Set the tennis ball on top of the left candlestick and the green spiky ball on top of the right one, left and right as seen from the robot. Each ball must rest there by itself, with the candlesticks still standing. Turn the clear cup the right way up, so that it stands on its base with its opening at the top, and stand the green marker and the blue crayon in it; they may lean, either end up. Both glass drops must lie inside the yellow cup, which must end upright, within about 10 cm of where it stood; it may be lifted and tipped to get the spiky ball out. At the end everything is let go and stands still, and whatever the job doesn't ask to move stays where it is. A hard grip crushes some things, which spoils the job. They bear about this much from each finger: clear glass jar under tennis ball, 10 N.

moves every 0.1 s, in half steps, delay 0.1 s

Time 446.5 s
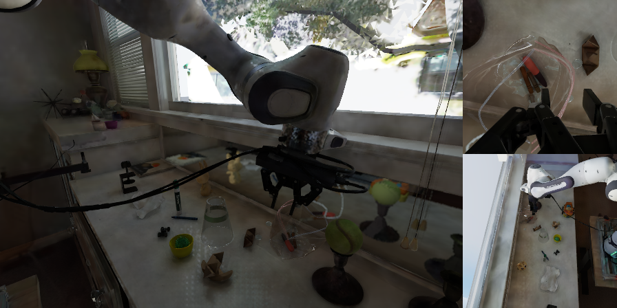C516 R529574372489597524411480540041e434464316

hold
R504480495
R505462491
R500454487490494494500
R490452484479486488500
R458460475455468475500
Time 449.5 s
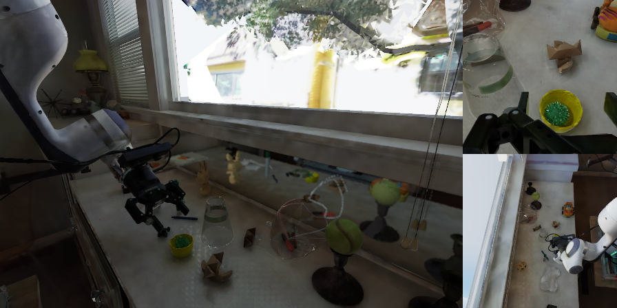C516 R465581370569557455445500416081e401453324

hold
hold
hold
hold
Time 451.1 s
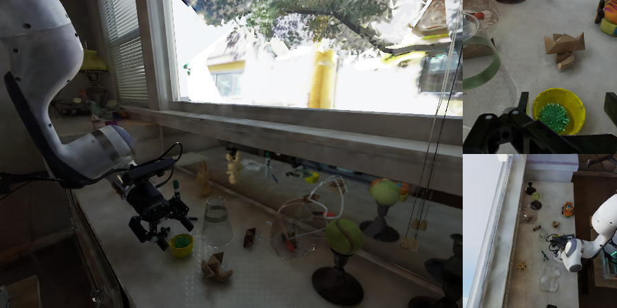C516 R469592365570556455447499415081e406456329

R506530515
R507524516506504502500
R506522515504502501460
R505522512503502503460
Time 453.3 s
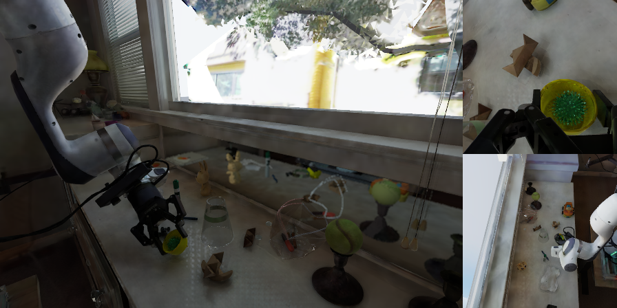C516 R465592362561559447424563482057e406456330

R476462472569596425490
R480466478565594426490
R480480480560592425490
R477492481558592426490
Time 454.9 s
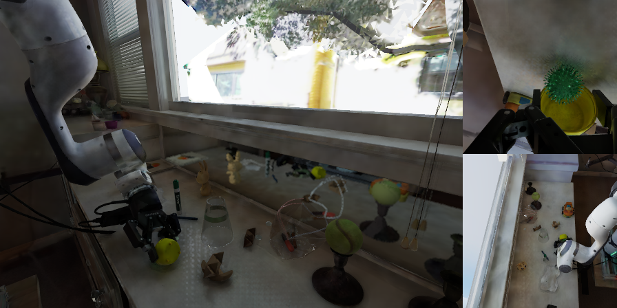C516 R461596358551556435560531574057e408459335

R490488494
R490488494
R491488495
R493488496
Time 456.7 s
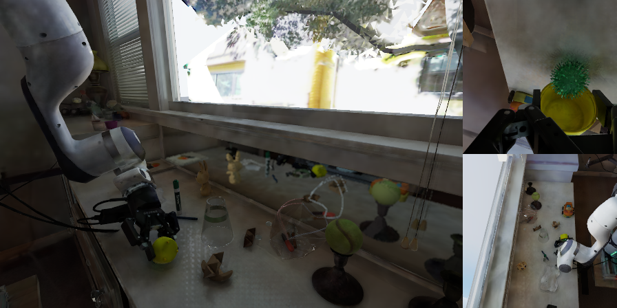C516 R459594357550556434561531573057e406458334

R524460487487480518490
R529456485476462535490
R530454486461434556490
R530456489449414570490
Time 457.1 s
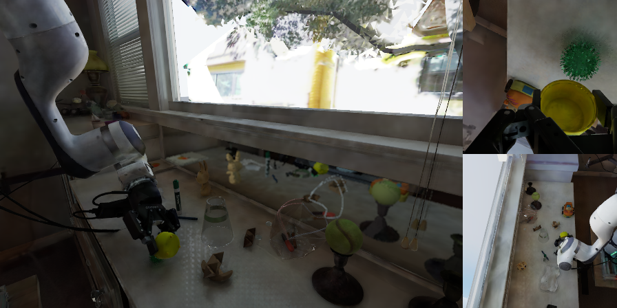C516 R462589356550556434550543575057e405456330

R528464495441402576490
R523472501437394578490
R517482504436396572490
R513490506438398568490
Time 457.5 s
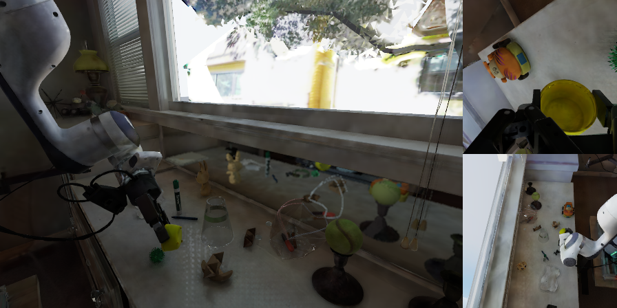C516 R465583355556558441493575566057e401452322

R510498506437400562490
R510502506435402558490
R510508506429398556490
R510512506425394555490
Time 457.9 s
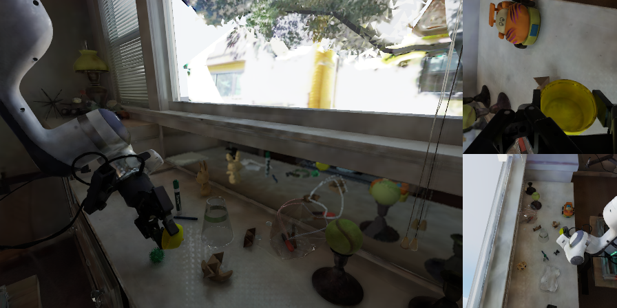C516 R465582354563559450443579522057e398450317

R512520508418390554490
R513526506414388553490
R515532504409388549490
R516538506406390546490
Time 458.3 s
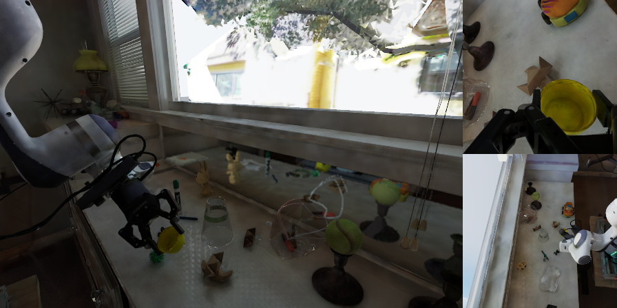C516 R466584354571558460430556456057e396449314

R516540506415402538490
R515540507424416530490
R512544510445438522490
R509548511462456517490
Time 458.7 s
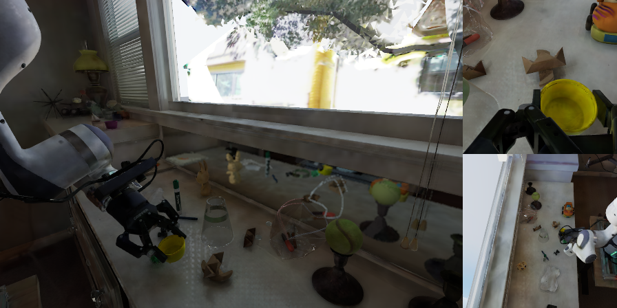C516 R468587353577556470455514412057e397450315

R507552514478472513490
R505554512489484509490
R505544512496492507490
R507536514502494507490
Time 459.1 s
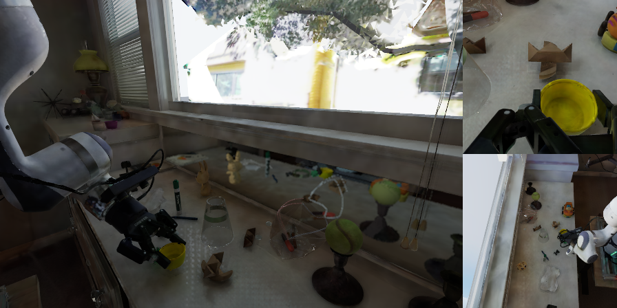C516 R468591353579555473467500405057e399450317

R509528518503496505490
R510522519505496504490
R509522518506498505523
R506522515506498505523
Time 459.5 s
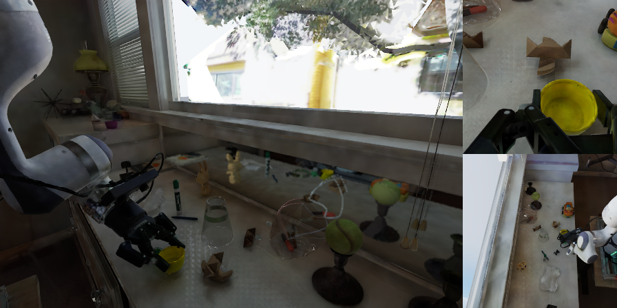C516 R468592353579555473468498405057e400451319

R505520512505498504523
R502516507504500501516
R500512506504500501507
R500510506
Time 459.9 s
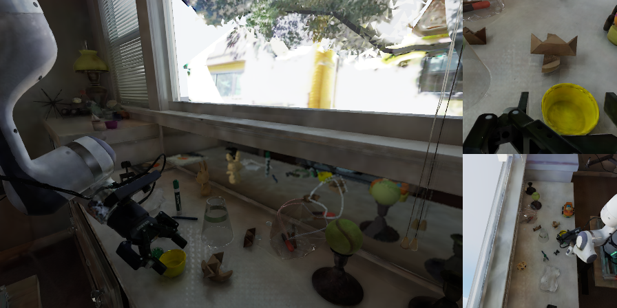C516 R469594354578557474469498405080e401451319

R500510506
R500508506
R500508506
R500506503
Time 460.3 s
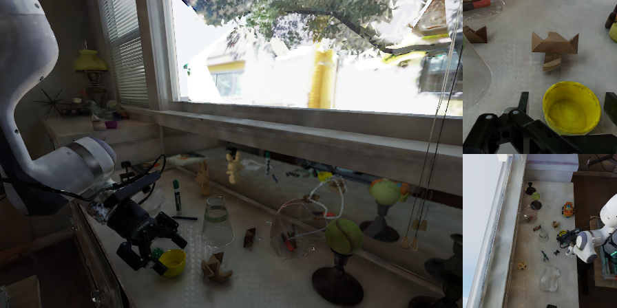C516 R469594354578557475469499405080e401451320

R500504503
hold
hold
hold
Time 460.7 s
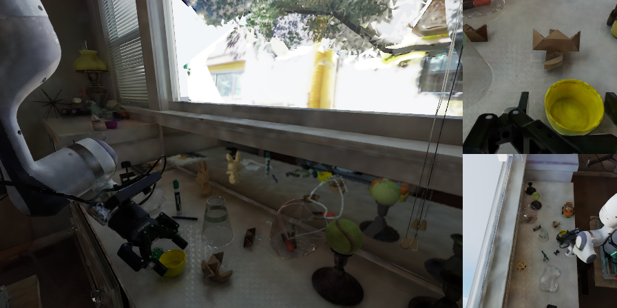C516 R469595354578557475469500405080e402452320

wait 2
R500478500
R500456500
R494442500521516502500
R487430497543530505500
R469432497573558507480
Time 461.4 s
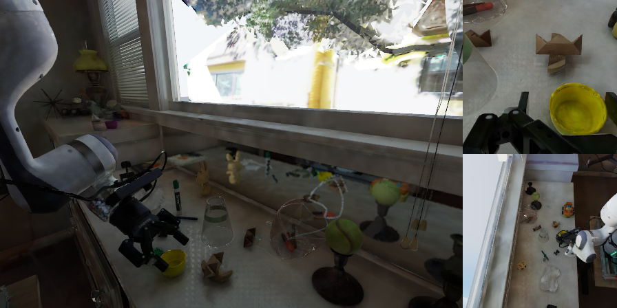C516 R469593356577559475466505406080e400451317

R454436495596580508480
R440450496606598511484
R436462498609608514493
R438474500603616514500
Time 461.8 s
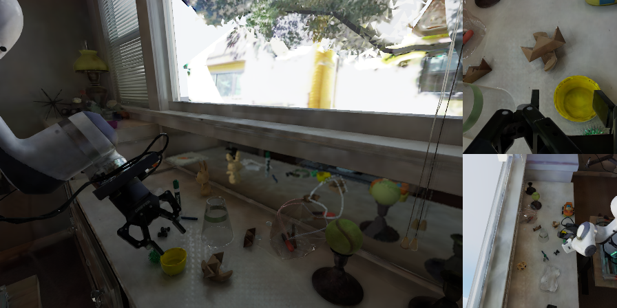C516 R465586358564573478433539437060e393448305

R442482498598622517500
R448490500588630520500
R453494500583634523500
R457496501573638525500
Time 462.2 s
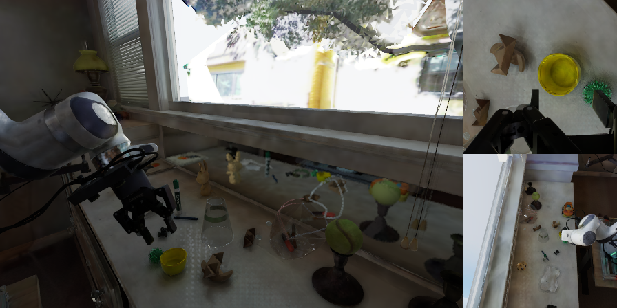C516 R459584360545588484412547511060e388447296

R462498502566642530500
R462498502555644534500
R463500503548644536500
R464498506534630534500
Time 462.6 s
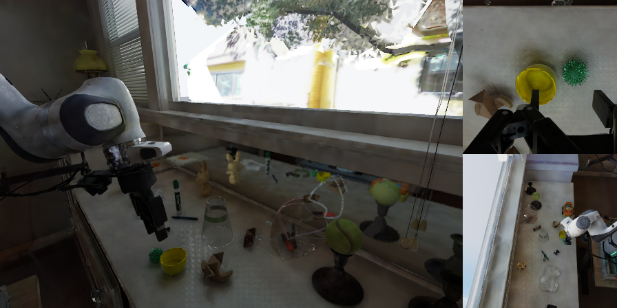C516 R455584361522597492442520579060e387448292

R464498509525616532500
R467498508516586527500
R466498506508564525500
R469500503503538518500
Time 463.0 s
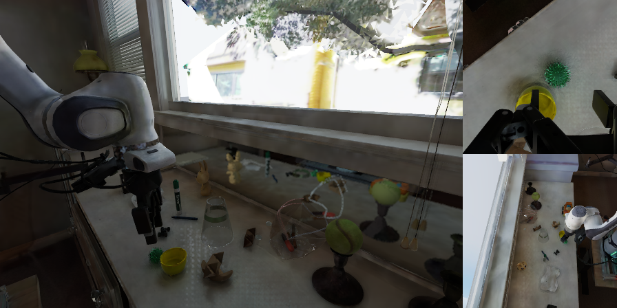C516 R454584362507600500493500600060e388448291

R470500501498520514500
R472500502497508510500
R473500501497504510500
R473500501497502510500
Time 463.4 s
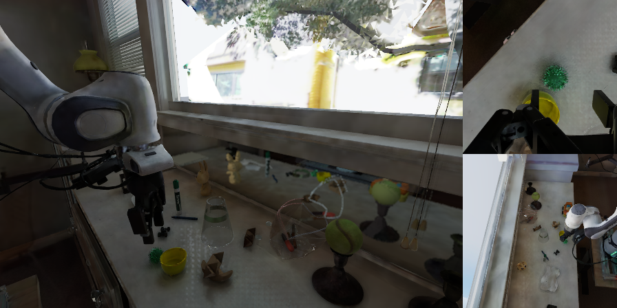C516 R454584362504600502504498600060e388448291

R473500501497502510500
R477500502496500507500
R485498503498498506500
R490498502
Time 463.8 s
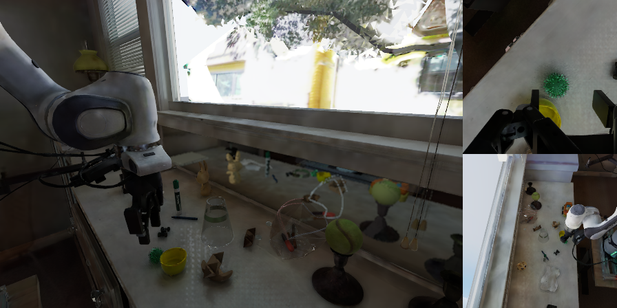C516 R451584362500600500506500600060e388448291

hold
hold
hold
R508516494
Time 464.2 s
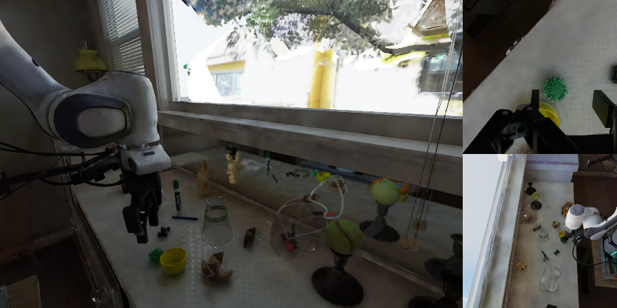C516 R450584363499600500506500600060e388448291

R513532490
R517558489
R520580488
R518584491
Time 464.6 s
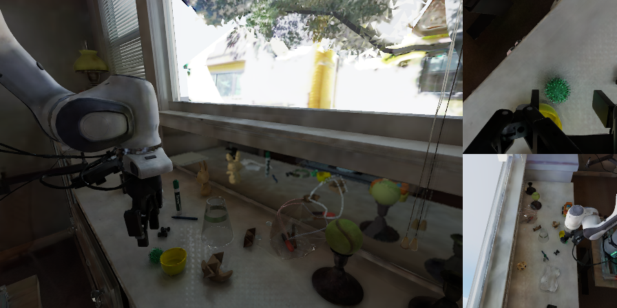C516 R451586362499600499505501600060e390448294

R512576492
R510560495
R508546496
R508530496
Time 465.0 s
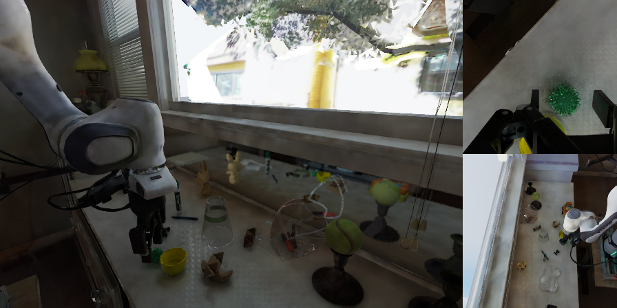C516 R451596361498600498505502600060e396448302

R508518499
R508510499
R508506499
R508506499504500495460
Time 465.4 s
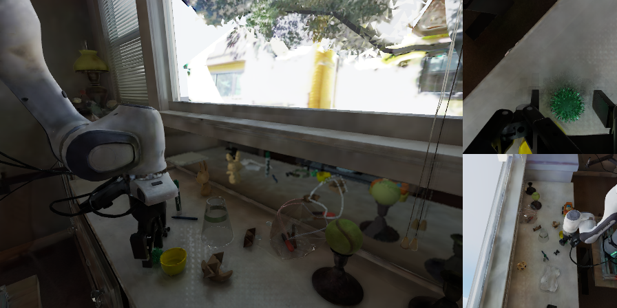C516 R451598361498600498505502600060e398448304

R508506499504500495460
R504506498503500497460
R501506496501500498460
R500504494501500498462
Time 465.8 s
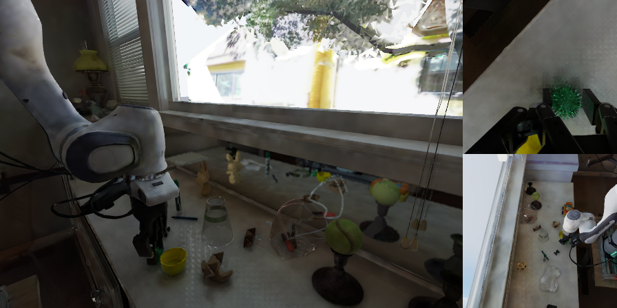C516 R453599361499600499505501600034e399448305

R498502496500500500470
R498502496500500500470
R500500497500500500470
hold
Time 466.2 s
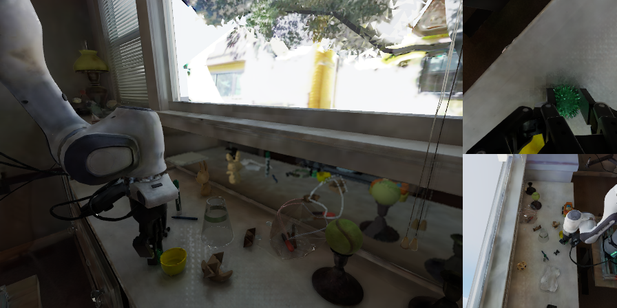C516 R453599361500600500505500600030e399448304

R500478497499498502490
R500454497497498503490
R522412487491492511490
R545372481486488517490
R591356470483484517490
R623360460484484516490
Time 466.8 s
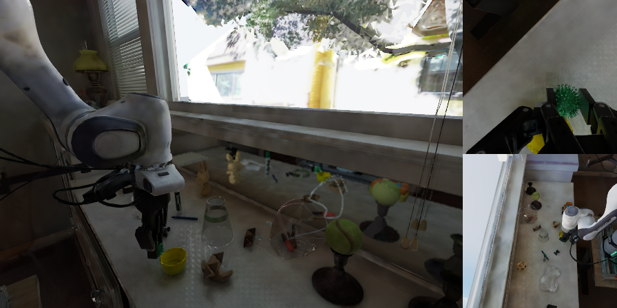C516 R455591359494600496501504600030e396448300

R646382448485484511490
R658404443487484510490
R667424442486484507490
R674436443486484504490
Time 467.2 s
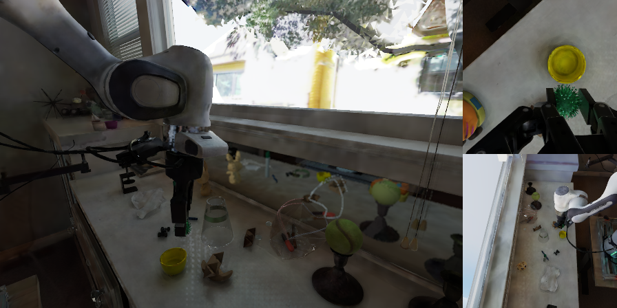C516 R475573352490599493494506600030e397448298

R680444445487484502490
R681448447489484501490
R682450449491484498490
R682452455494486498490
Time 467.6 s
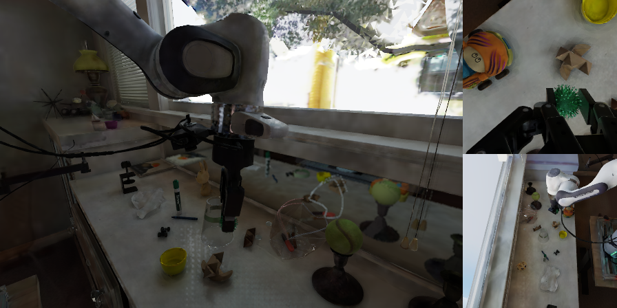C516 R503564341492599491486508599030e407450305

R680456461497486495490
R680458467501486493490
R682464471505484488490
R685470473507484485490
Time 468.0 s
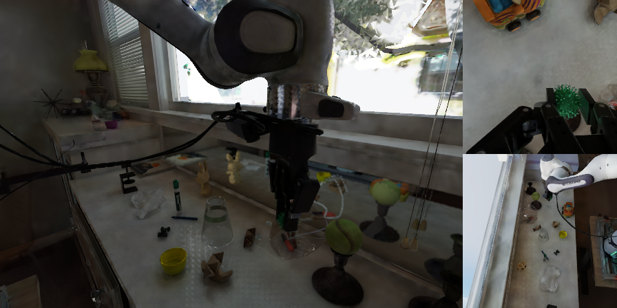C516 R525558334498600491480508598030e417454310

R690482477510484479490
R697492481513482472490
R701514489517482465490
R701530495519480461490
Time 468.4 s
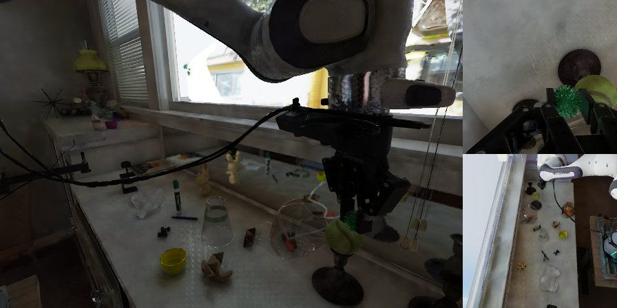C516 R555555326513599499472504596030e431462314

R686548506521482460490
R671558514519482461490
R635552523516486469490
R603540527514490475490
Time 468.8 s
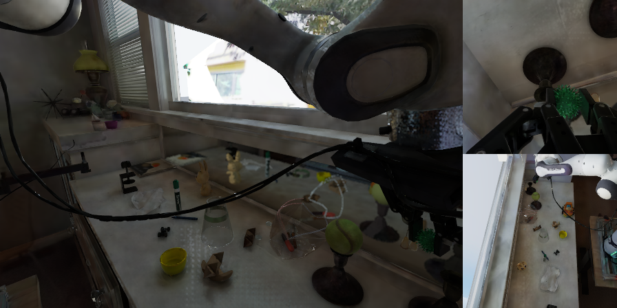C516 R576562322530595509466502594030e441469314

R567520533510492485490
R541502535508494491490
R526490535507496495490
R518488534505498497490
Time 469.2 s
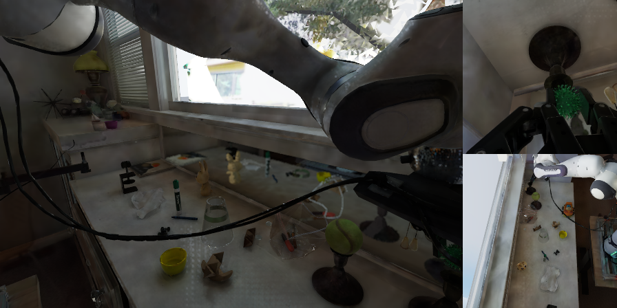C516 R584567322537592512463502593030e447475313

R515490531506498500490
R512494529
R511496525
R506500515
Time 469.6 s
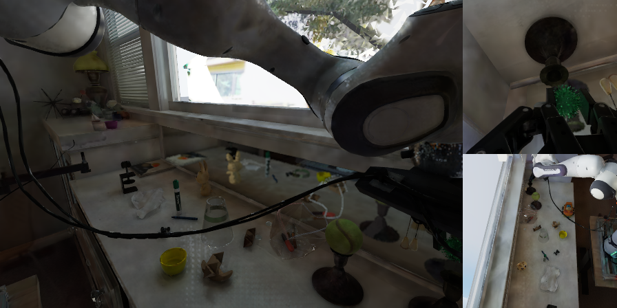C516 R586566325538591514463501593030e448476313

R502502507
hold
hold
R496500499
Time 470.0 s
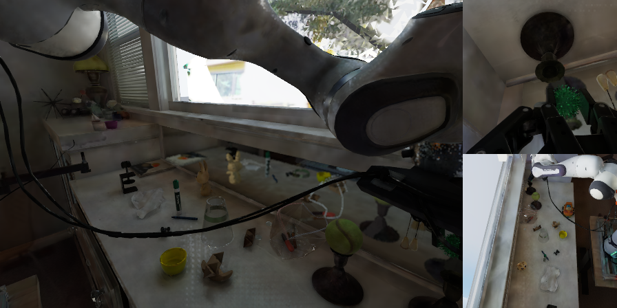C516 R587566326537592515462500593030e449477313

R496498499
hold
hold
hold
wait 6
